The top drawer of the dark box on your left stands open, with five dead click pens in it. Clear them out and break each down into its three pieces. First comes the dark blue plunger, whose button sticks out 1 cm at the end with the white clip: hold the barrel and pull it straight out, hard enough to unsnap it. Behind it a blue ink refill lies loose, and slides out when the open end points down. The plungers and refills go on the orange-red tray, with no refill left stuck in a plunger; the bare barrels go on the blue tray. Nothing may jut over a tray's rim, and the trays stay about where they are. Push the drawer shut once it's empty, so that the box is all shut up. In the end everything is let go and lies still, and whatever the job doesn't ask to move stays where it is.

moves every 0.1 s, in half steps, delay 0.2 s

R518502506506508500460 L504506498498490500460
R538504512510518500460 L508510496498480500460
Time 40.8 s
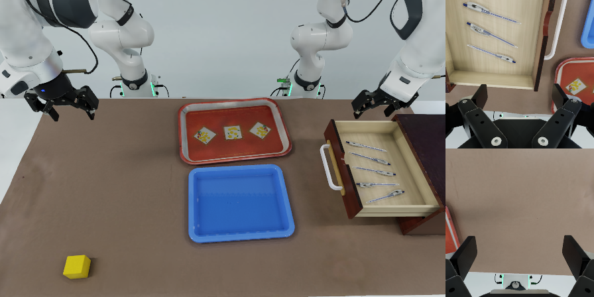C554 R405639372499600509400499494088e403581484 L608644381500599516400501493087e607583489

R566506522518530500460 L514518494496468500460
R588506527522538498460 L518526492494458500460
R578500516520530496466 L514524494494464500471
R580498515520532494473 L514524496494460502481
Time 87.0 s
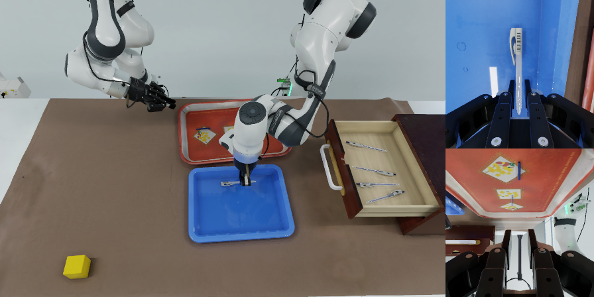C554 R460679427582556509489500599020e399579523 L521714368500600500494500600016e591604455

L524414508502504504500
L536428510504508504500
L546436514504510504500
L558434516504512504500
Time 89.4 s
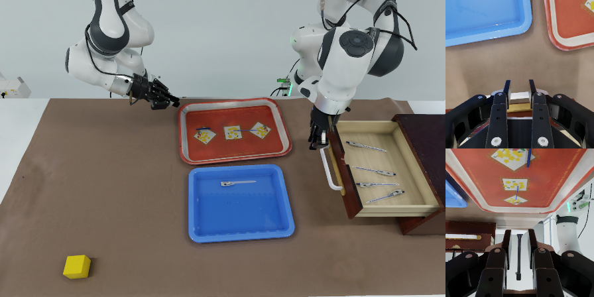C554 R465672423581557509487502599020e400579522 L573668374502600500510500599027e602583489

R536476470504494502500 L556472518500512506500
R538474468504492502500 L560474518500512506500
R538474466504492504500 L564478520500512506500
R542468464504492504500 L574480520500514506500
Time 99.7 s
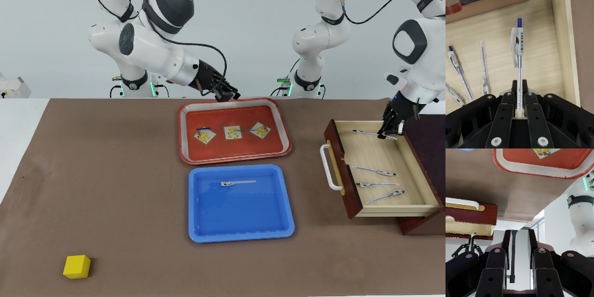C554 R515644403574564519473502596020e411579495 L626664380496600500522501598009e607581498

R610482489508500494500 L458452552504462518491
R602484487506502494500 L454464558502466518491
R604484487506502496500 L446478572502468522491
R606486489506500496500 L439490584500468524491
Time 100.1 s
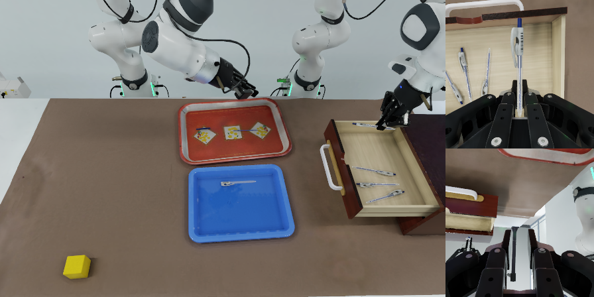C554 R527642404575564520473502596020e414581491 L622657382488599500508501600009e607581499

R602486489 L439498588500470524491
R604490487 L435502594498472526491
R608492487 L433502594496474528491
R600494485 L439504584494476526491
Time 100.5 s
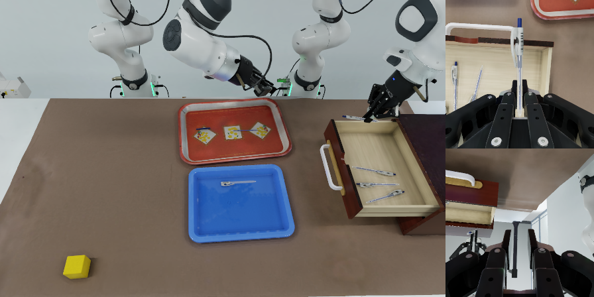C554 R542640405576561520473502596020e419583486 L612656390473596498493500600009e604580508

R602496487 L441504580494478526491
R596500487 L444504574494482526491
R590502489 L448502566494484524491
R566502486 L464500550494488516491
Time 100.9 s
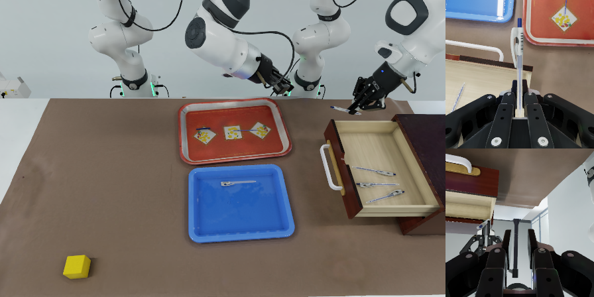C554 R555639406576561520473502596020e424586480 L603657399458591494484499599009e601580518

R556506486 L468498546494490514491
R548506486 L468496542492492514491
R548508488 L468496540492492514491
R546508490 L472498540492494512491
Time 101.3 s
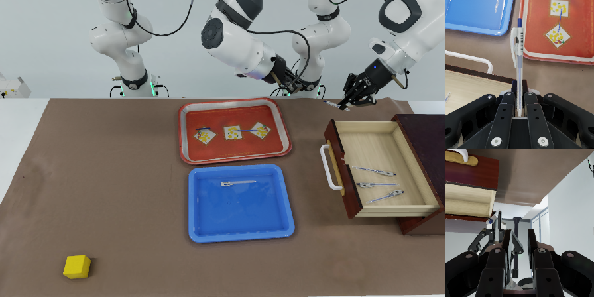C554 R563639407576561521473501596020e428589477 L598658405450586490478498598009e600582525

R538508490 L480496534494496508491
R530506488 L482494532494496506491
R522504486 L482494530492496506491
R518502484 L480494530492496508491
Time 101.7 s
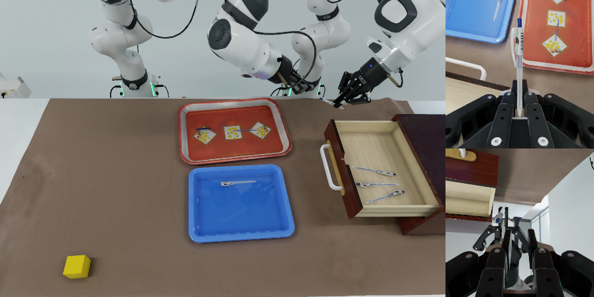C554 R567640408576561521473501596020e430590475 L595659408445582488476498597009e599582529

R516502486 L478494530492496508491
R516502486 L480494530492498508491
R516504486 L484492526494498506491
R516504486 L488492522494498502491
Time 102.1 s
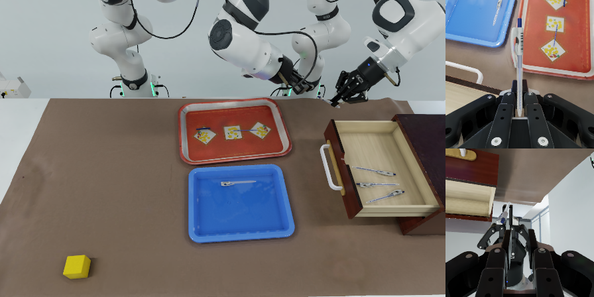C554 R567640408576561521473501596020e430590475 L593659409442580486474498597009e599583532

R516504486 L490492520
R516504486 L492492518
R516502488 L492492518
R514502492 L492492516
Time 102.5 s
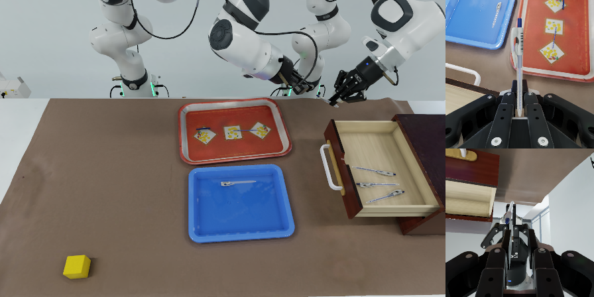C554 R567640407576561521473501596020e430590475 L592660410441579485474498596009e599584533

R508500496 L492490516
L492490516
L492490516
L492490516
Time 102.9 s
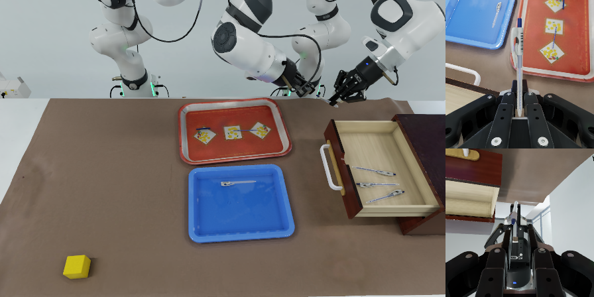C554 R569641406576561521473500596020e432592473 L592660410441579485474498596009e599584533

L492490516
R498500502 L492492516
R496502502 L494494512
R496502502 L498498508
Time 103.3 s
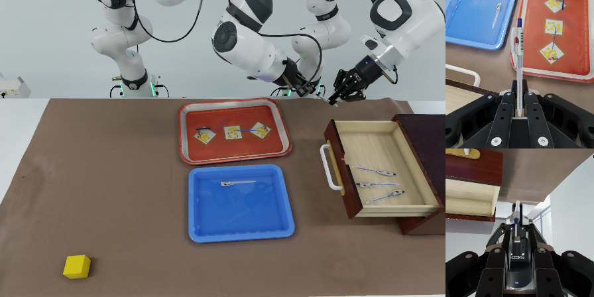C554 R570640406576561521474500596020e432592473 L591659411441579485474499597009e599584534

R496502502
R496502502
R496502502
R496502502
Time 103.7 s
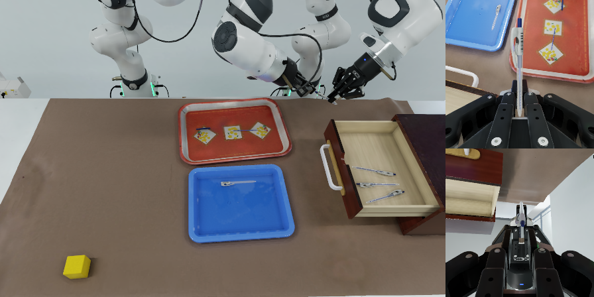C554 R570640406576561521474500596020e432592473 L591658413441579483474501596009e598585538

hold
hold
hold
hold
hold
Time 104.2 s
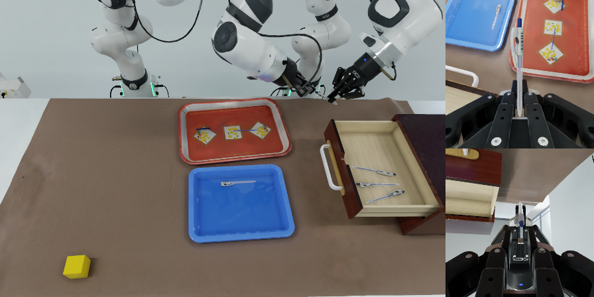C554 R570640406576561521473500596020e432592473 L591658413441579483474501596009e598585538

hold
hold
R504504504
R510508506
R518516508
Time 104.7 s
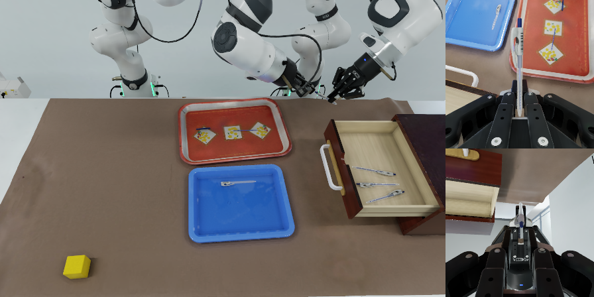C554 R569641406576561521473500596020e432592473 L591658413441579483473501596009e598585538

R524522510500502498500
R524520506
R524518502
R524516500
R524514500498502494500
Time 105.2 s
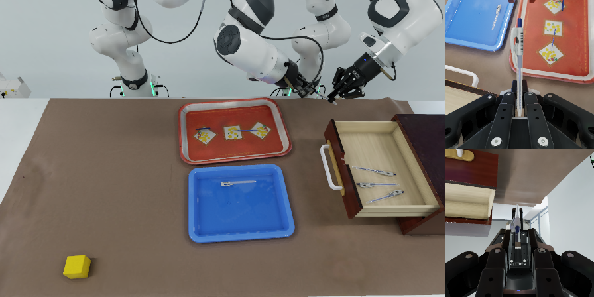C554 R571643408576562522472499596020e433593472 L591658413441579483473501596009e598585538

R522510500498502494500
R524508500498502494500
R526508498498502494500
R524504498498502494500
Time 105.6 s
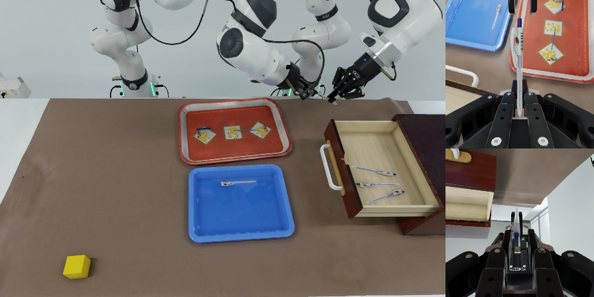C554 R573645408575562522473499596020e434594472 L591658413441579483473501596009e598585538

R522502496498502494500
R518498494498502494500
R518496494498502494500
R516494494498502494500
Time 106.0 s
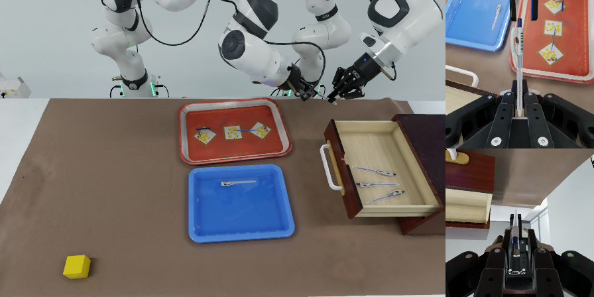C554 R574647409575562523472498596020e435594472 L591658413441579483473501596009e598585538

R516494494498502494500
R516494494498502494500
R516494494498502494500
R516494494498502494500
R516496494498502494500
R512498496
R508498498
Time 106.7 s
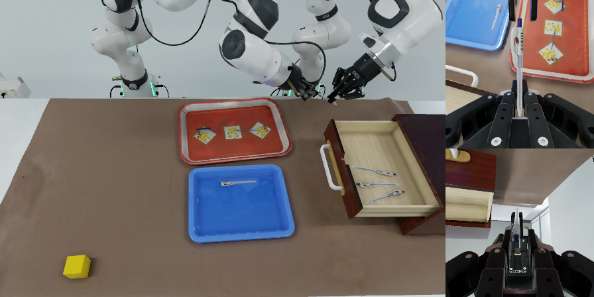C554 R575646408576561522473499596020e435594471 L591659412441579483473500596009e598585538

R506498498
R504496498
R504496500
R504498500
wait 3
R502498500
R502498500
hold
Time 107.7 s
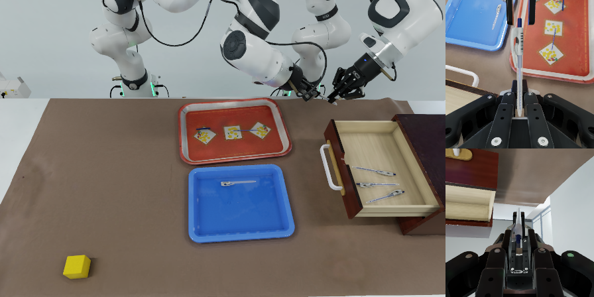C554 R575646408577561521474500596020e435595471 L591658412441579483473500596009e598585537

R502496500500500498480
R502496500500500498480
R502498500500500498481
hold
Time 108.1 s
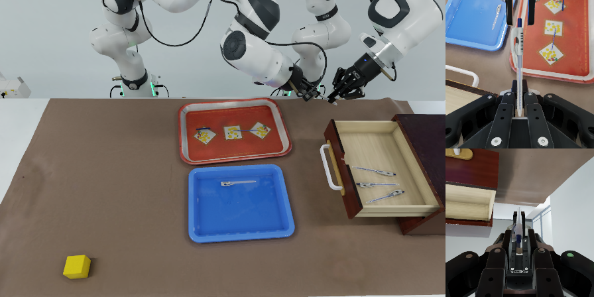C554 R576646408577561521474500596020e435595471 L591658412441579483473500596009e598585537

hold
hold
hold
hold
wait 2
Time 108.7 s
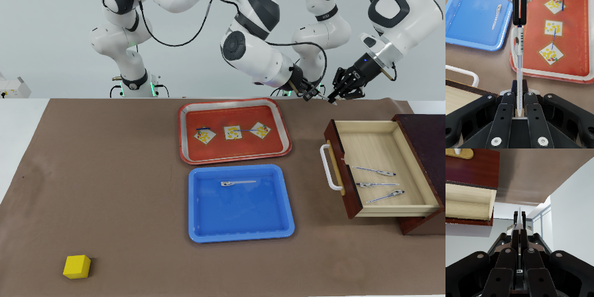C554 R576646408577560521474500596005e435595471 L591658412441579483473500596009e598585537

R494494502
R490490500
R480484498
R472476496
R462470494
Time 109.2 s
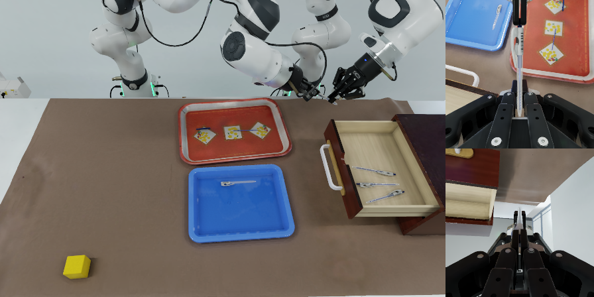C554 R576646408577560521474500596005e435595471 L591658412441579483473501596009e598585537

R454466492
R446460490 L500506504
R440458490 L502508506
R434454488 L504510506
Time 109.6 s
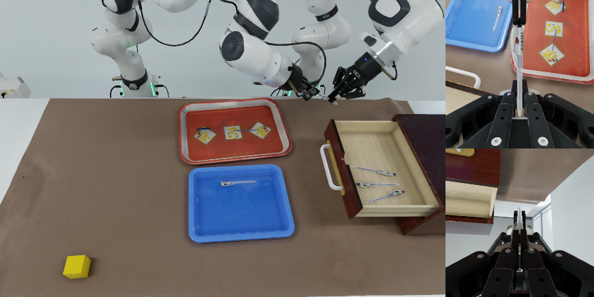C554 R575645407578559521474500596005e435595471 L591657412441579483473501596009e599585537

R430450486 L508512506
R428450486 L510514506
R424448484 L516516508
R420446481 L520520508
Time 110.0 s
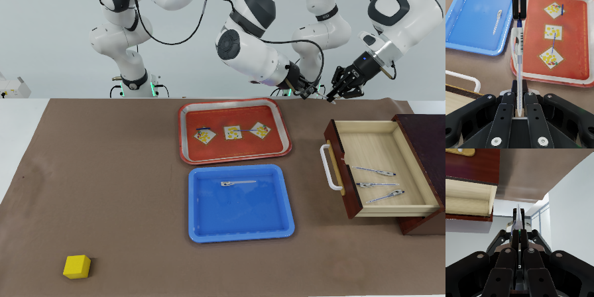C554 R573643407578559522472500596005e433594472 L589656411439578483474501596009e599585537

R418446481 L520520508
R428456484 L520520508
R438466488 L520520508
R448474490 L520520508
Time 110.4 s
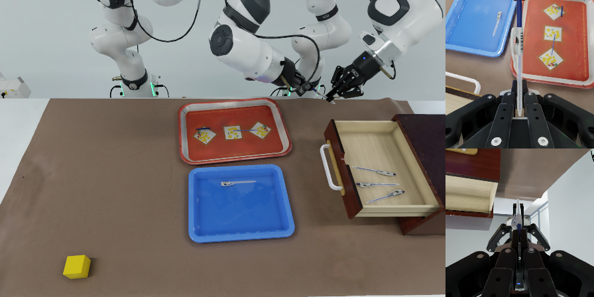C554 R568638406578559523472500596005e431592473 L588656411439577483474501596009e599585537

R452480492 L520520508
R456482492 L520518508
R458484494 L518516508
R460484496 L516512508
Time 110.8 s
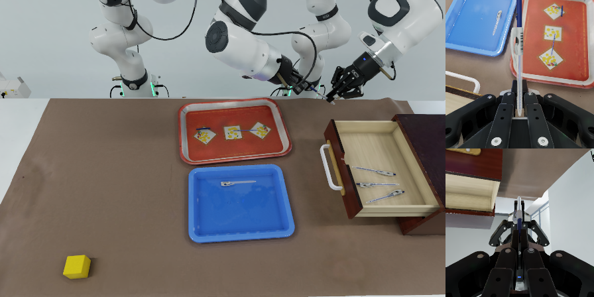C554 R566637405578559522473500596005e430591474 L589657411439578483473500596009e599585537

R460484496 L512508506
R464490502 L502496498
R472500510 L498486494
R480510514 L498484492
